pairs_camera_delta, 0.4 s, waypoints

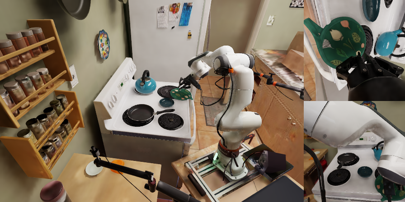R 253 -121 1544, -66 54 53, -74 -61 -29, 20. Camera 847, 0 -82 -58

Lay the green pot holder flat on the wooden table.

position x=+84 y=+17 z=-24 rotation rx=+1.1 ry=-8.5 rz=+9.9 grip=+7
